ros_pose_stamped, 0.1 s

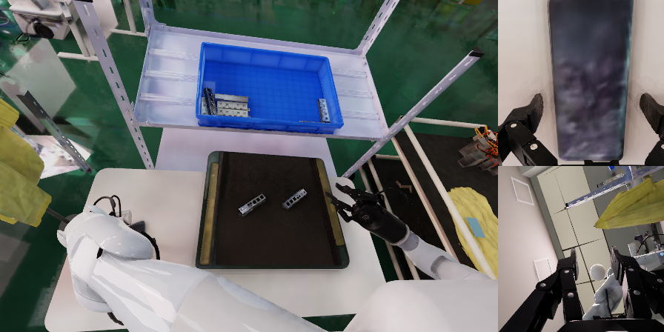R 356 -19 383, 43 87 25, -25 38 -89, 33. L 262 592 6, 10 5 -99, 29 -96 -2, 94. Camera 73 324 938, 53 -14 -84, -2 -99 16
right_pose: {position: {x: 0.3555, y: -0.0192, z: 0.3825}, orientation: {x: -0.558, y: 0.257, z: -0.023, w: 0.789}}
right_gripper: {position: 0.0331}
left_pose: {position: {x: 0.2619, y: 0.5923, z: 0.0065}, orientation: {x: -0.988, y: -0.145, z: -0.052, w: 0.015}}
left_gripper: {position: 0.0944}

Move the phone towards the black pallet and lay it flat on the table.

right_pose: {position: {x: 0.3552, y: -0.0190, z: 0.3827}, orientation: {x: -0.557, y: 0.257, z: -0.023, w: 0.789}}
right_gripper: {position: 0.0335}
left_pose: {position: {x: 0.2632, y: 0.5924, z: 0.0270}, orientation: {x: -0.988, y: -0.146, z: -0.054, w: 0.015}}
left_gripper: {position: 0.0942}
